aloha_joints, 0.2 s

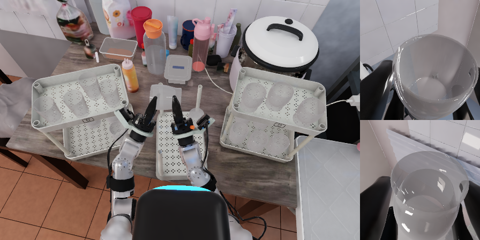R joints -41 1 21 -7 82 -10 -8, 377 11 373, 76 28 59, 61 -1 -79, 62. L joints -36 6 12 -6 -91 25 -6, 380 65 373, 67 -43 60, -66 2 75, 69. Camera -4 6 907, 51 -1 -86, 1 -100 2
[-0.634, 0.110, 0.208, -0.103, -1.592, 0.437, -0.109, 0.88, -0.715, 0.014, 0.366, -0.119, 1.439, -0.181, -0.147, 0.79]

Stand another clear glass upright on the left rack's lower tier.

[-0.639, 0.109, 0.209, -0.097, -1.586, 0.430, -0.113, 0.72, -0.713, 0.017, 0.368, -0.120, 1.435, -0.182, -0.149, 0.92]
